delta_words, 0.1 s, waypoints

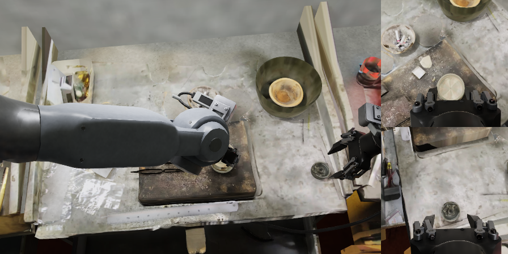R 321 811 334, -32 95 5, 15 0 99, 66. L 51 776 353, 20 93 31, 86 -1 -51, 53. Camera 864, -3 87 48, 100 4 0

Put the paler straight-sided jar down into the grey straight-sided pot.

R left 1 away 1 tipaway 0 close 1 L down 12 tipaway 0 close 41
